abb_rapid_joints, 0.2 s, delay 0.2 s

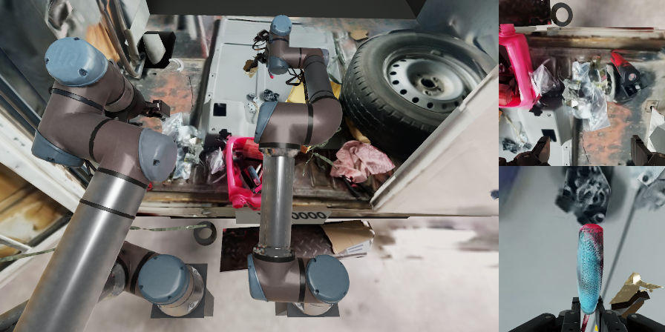R joints 87 -30 41 -127 -85 -8, 970 -111 99, 46 5 -88, -11 99 0, 18. L joints 72 -126 113 -101 -82 -15, 370 268 385, 45 0 -89, 1 100 0, 87. Camera -118 11 930, 53 -2 -85, -1 -100 2
T_ROB_R: MoveAbsJ [86.6,-30.2,40.6,-127.4,-85.4,-8.0], vmax, fine, tool0;
T_ROB_R: g_MoveTo 17.7;
T_ROB_L: MoveAbsJ [71.6,-126.4,112.7,-101.5,-81.8,-15.3], vmax, fine, tool0;
T_ROB_L: g_MoveTo 87.1;

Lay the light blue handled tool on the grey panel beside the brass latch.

T_ROB_R: MoveAbsJ [85.4,-18.5,25.0,-123.9,-86.8,-5.3], vmax, fine, tool0;
T_ROB_R: g_MoveTo 0.3;
T_ROB_L: g_MoveTo 87.2;
